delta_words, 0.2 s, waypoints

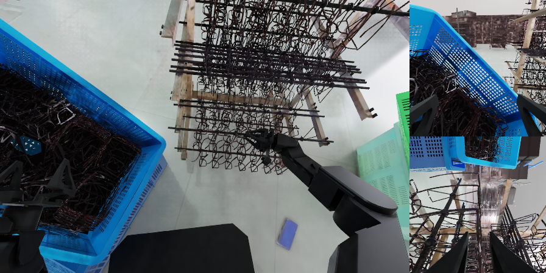R 224 590 332, -96 2 27, -2 -100 1, 27. L -350 405 126, -7 -2 100, 100 -1 7, 99. Camera 1137, 7 88 47, 100 -8 0

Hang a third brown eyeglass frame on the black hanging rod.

R right 20 up 10 near 30 cw 1 open 1 L right 0 tipaway 0
